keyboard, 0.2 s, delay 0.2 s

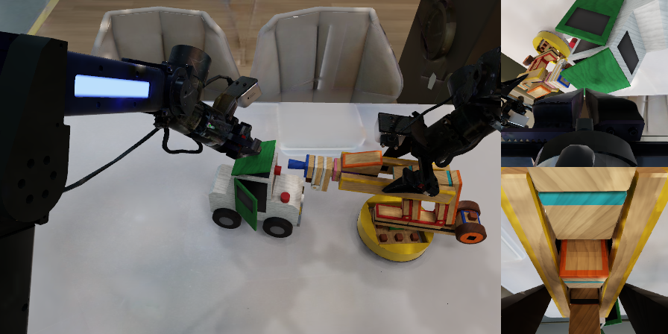R 248 520 422, -50 86 9, -18 0 -98, 67. L 8 484 446, 67 71 21, -61 37 71, 0. Camera 702, 0 76 64, 100 0 0

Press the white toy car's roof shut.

R> a1 x40
